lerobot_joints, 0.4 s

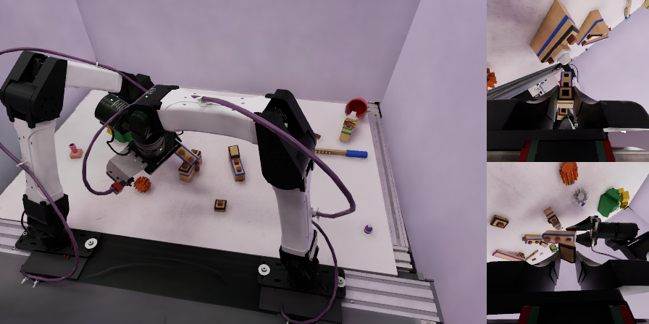R joints 76 101 92 -57 24 -80, 196 59 199, 48 26 -84, 36 81 46, 31. L joints -15 111 77 -53 53 -51, 288 76 123, -16 -78 -61, 63 -55 54, 31. Camera -346 -219 727, 70 11 -71, 15 -99 0
{"right_j1.pos": 76.3, "right_j2.pos": 101.2, "right_j3.pos": 91.7, "right_j4.pos": -57.0, "right_j5.pos": 24.3, "right_j6.pos": -80.5, "right_grip.pos": 33, "left_j1.pos": -15.3, "left_j2.pos": 110.9, "left_j3.pos": 76.6, "left_j4.pos": -53.2, "left_j5.pos": 53.1, "left_j6.pos": -50.6, "left_grip.pos": 33}

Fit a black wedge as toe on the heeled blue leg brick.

{"right_j1.pos": 74.9, "right_j2.pos": 103.9, "right_j3.pos": 91.8, "right_j4.pos": -54.6, "right_j5.pos": 25.3, "right_j6.pos": -82.0, "right_grip.pos": 20, "left_j1.pos": -15.3, "left_j2.pos": 110.9, "left_j3.pos": 76.6, "left_j4.pos": -53.2, "left_j5.pos": 53.1, "left_j6.pos": -50.6, "left_grip.pos": 21}
